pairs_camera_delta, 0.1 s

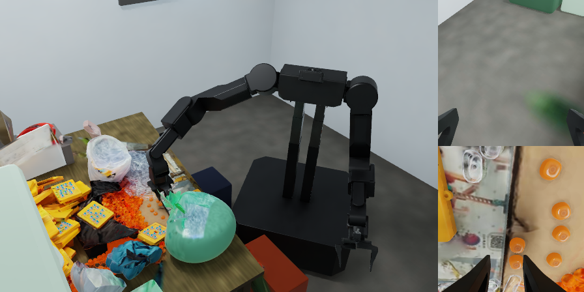R -256 231 1738, 1 83 56, -84 32 -44, 30. L 493 433 1393, -18 91 -37, -94 -5 34, 99. Base. Camera 1222, 0 -83 -56

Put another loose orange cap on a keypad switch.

R: position x=-7 y=+4 z=+2 rotation rx=+0.0 ry=+0.2 rz=+0.2 grip=+1 | L: position x=+0 y=+0 z=+0 rotation rx=+0.1 ry=-0.1 rz=-0.1 | base forward=+0 left=+0 turn_left=+0.0
